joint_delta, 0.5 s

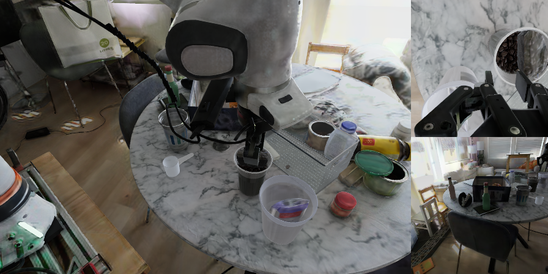R joints -25 12 -20 -119 15 133 10, 436 -394 183, 10 5 -99, 90 41 11, 35. Camera 115 -583 577, 51 54 -67, 68 -73 -7

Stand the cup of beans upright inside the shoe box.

R510473496464496517528499
